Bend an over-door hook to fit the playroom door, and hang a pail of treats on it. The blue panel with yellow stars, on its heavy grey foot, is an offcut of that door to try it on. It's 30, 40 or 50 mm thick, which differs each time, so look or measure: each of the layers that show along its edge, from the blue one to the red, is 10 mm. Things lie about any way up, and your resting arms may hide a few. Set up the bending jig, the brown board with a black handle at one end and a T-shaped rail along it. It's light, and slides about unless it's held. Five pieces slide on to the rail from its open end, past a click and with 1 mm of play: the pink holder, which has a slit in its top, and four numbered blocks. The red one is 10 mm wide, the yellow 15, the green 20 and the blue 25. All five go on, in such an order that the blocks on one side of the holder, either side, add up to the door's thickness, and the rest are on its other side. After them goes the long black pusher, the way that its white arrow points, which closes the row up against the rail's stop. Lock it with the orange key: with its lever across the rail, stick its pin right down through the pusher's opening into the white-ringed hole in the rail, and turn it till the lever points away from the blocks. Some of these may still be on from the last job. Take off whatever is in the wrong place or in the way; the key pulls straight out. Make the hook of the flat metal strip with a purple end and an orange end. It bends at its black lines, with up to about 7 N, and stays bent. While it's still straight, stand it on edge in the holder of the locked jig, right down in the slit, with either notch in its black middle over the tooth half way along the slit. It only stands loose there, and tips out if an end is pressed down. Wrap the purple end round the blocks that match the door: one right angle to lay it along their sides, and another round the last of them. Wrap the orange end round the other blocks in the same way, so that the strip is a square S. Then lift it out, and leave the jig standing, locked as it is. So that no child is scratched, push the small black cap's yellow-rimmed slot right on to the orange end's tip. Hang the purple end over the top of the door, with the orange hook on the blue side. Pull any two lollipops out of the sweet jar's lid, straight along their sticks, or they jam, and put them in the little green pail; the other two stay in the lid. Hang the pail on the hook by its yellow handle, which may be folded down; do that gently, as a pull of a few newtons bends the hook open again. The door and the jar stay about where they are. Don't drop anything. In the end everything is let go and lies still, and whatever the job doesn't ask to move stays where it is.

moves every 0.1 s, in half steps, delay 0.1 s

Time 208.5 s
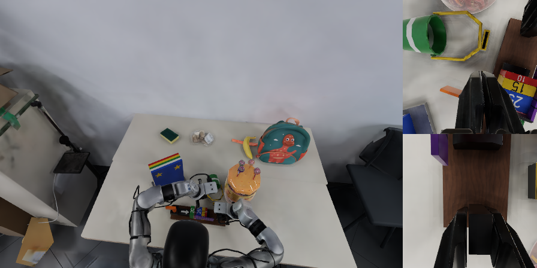C550 R529751335459591505513501599014e566700292 L509733353539591514513510401000e457679325

R505512486492502499490 L479528538501510542500
R505512486492502499490 L481530538503510542500
R505512486492502499490 L481534536505506534500
R505512486492502499490 L481536536506502526500
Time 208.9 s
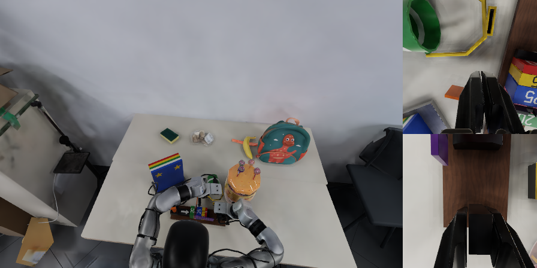C550 R529751335459591505513501599014e566700292 L508739354520598509501509400000e469680324

R505512486492502499490 L483520532507498513500
R505512486492502499490 L486504525506496505500
R505512486492502499490 L468490531508494501500
R505512486492502499490 L452490532506496501500
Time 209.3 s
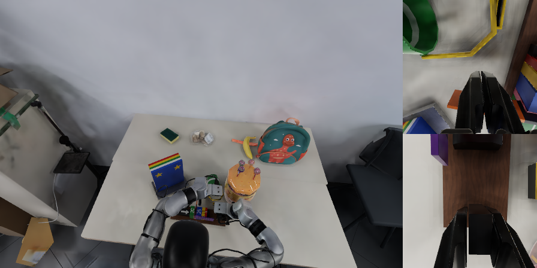C550 R529751335459591505513501599014e566700292 L507744356512599509498509400000e474684322

R505512486492502499490 L441494533506496501500
R505512486492502499490 L444498529
R505512486492502499490 L441498515
R505512486492502499490 L434500505504494504500
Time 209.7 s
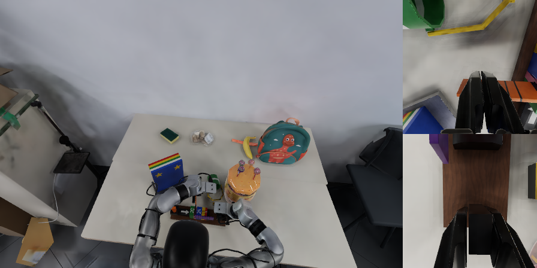C550 R529751335459591505513501599014e566700292 L500744359514599510498510401000e467682325

R505512486492502499490 L437500485502494504500
R505512486492502499490 L451498468
R505512486492502499490 L460496457
R505512486492502499490 L472494456e452496498
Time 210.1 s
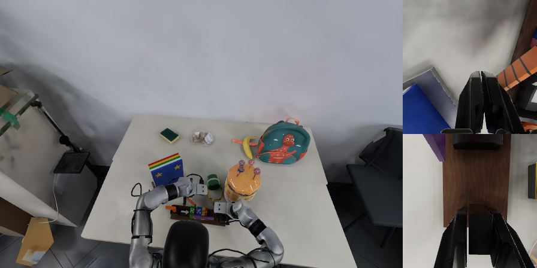C550 R529751335459591505513501599014e566700292 L489744357512599512499512401000e456679326

R505512486492502499490 L485494469e468500499
R505512486494502499490 L492492475
R505512486494502499490 L492494479
R505512488494502499490 L492494475
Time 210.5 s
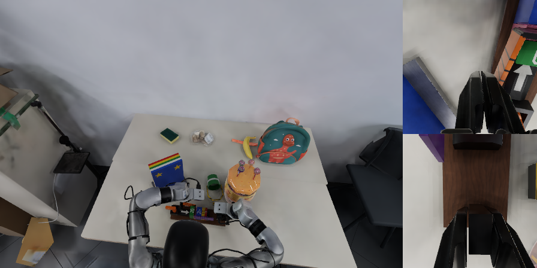C550 R529751334459591505513501599014e566700291 L486744351512598513499513401000e450679325

R505512490494502499490 L494498476
R505512488492502499490 L497498486
R505512490492502499490 L497498492
R505512490494504497490 L498498500
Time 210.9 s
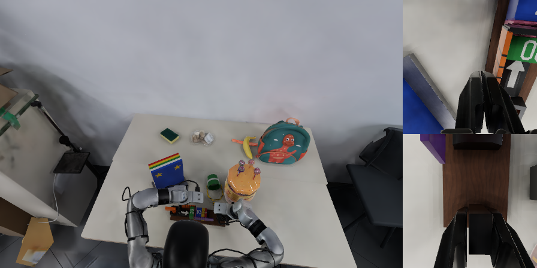C550 R529751334459591504512501599014e566700291 L485743349511598514499514401000e449679325

R505512490494504497490 L500496506
R505512490494504497490 L501494512
R505512490494502499490 L501492516
R505512490494502499490 L501492516
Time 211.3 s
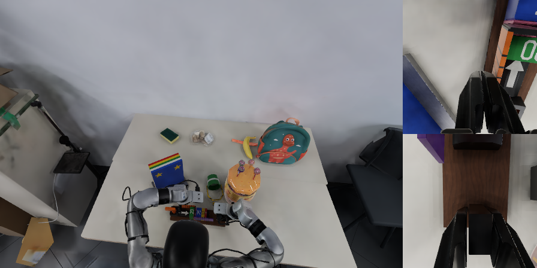C550 R529751334459591504512501599014e566700291 L485744348511599511500511401000e449679325

R505512492494502499490 L501490516
R507512491494504499490 L501490514
R507512489494504499490 L499490514
R505512490494502499490 L501490514
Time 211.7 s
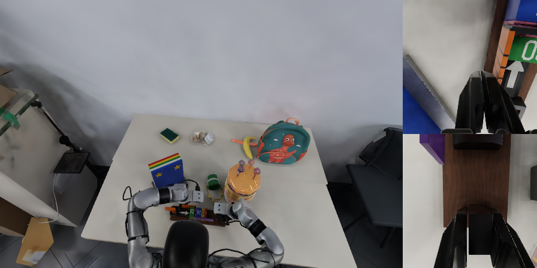C550 R529751334459591504512501599014e566700291 L485744349511599509499510400000e449679325

R505512492494504497490 L501490514
R507512491494504497490 L499492510
R507512489494504497490 L499496506
R505512490494504499490 L498498504
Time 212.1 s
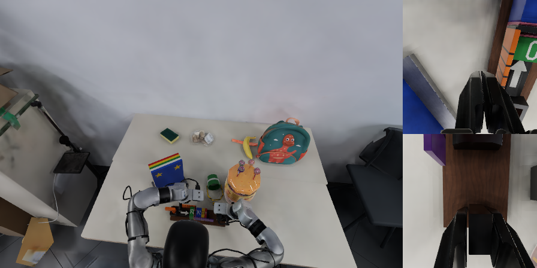C550 R529751334459591504512501599014e566700291 L486743350511599511500511401000e450678325

R505512492494504499490
R505512492494502499490
R505512492494502499490
R507512489494504499490
R505512490494502499490 L500474504500502500500
R505512490494504499490 L499448508498504500500
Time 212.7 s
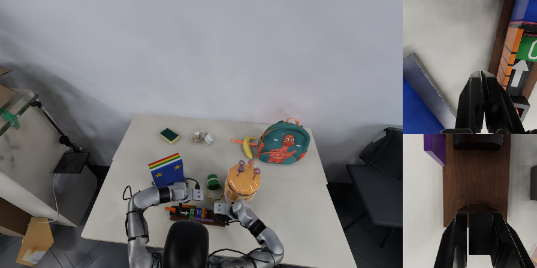C550 R529751334459591504512501599014e566700291 L485742350511599511500511401000e449678325

R507512489494504497490 L489462509494516499500
R507512491494504497490 L478494504486526497500
R505512490494504499490 L472516500484534495500
R505512492494504499490 L474520498482536496500
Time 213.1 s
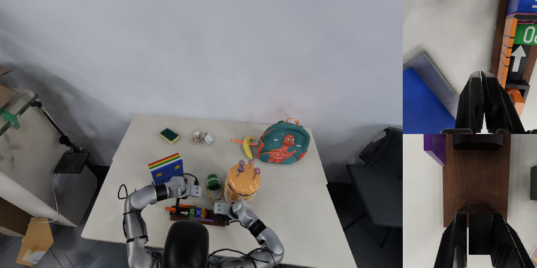C550 R529751334459591504512501599014e566700291 L483737352514599506491507401000e447674324

R505512492494504499490 L478532498486530497500
R505512490494504499490 L486540499490522499500
R505512490494504499490 L492530499494512500500
R505512490494504499490 L498516498
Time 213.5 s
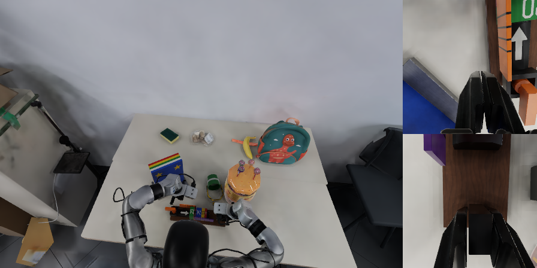C550 R529751334459591504512501599014e566700291 L480741352516599496475500403000e445677324

R505512492494502499490 L498508478
R505512492494504499490 L497508458
R505512490494504499490 L495510442
R505512490494504499490 L501506438
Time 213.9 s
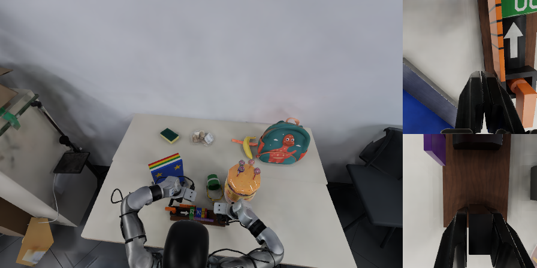C550 R529751334459591504512501599014e566700291 L478743348515599496474500403000e442677323

R505512490494504499490 L507504435495500490500
R505512490494504499490 L514504427489502485500e465512489
R505512492494504499490 L528502431486502479500
R505512492494504499490 L543500436486504477500
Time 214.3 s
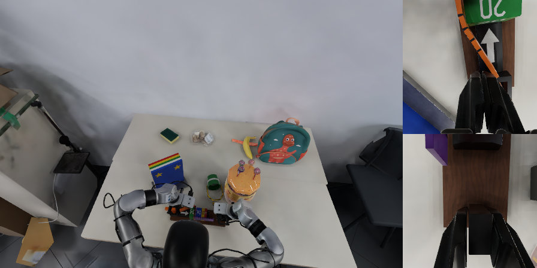C550 R529751334459591504512501599014e566700291 L479743342520598498476503403000e437677321

R505512490494504499490 L554496445486504473500
R505512490494504499490 L558496449488504473500
R505512492494504499490 L543496462488504481500
R505512492494504499490 L541496466491506483500
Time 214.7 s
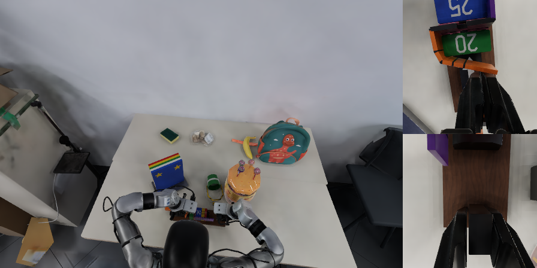C550 R529751334459591504512501599014e566700291 L485743335532595494477502403000e435679321

R505512490494504499490 L542498468491506485500
R505512492494504499490 L540500469491504485500
R505512490494504499490 L530498471493506489500
R505512490494504499490 L526496474493508491500
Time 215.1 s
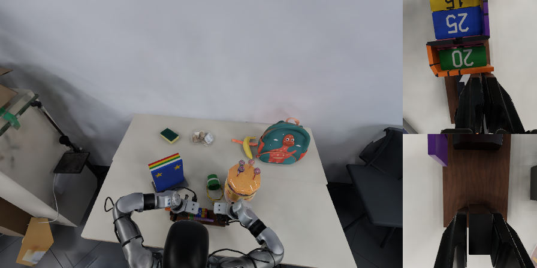C550 R529751334459591504512501599014e566700291 L488743334536593493478501402000e436680321

R505512492494504499490 L526496474493508491500
R505512492494504499490 L524496474493508491500
R505512492494504499490 L516496477493508491500
R505512490494504499490 L510496479493510491500
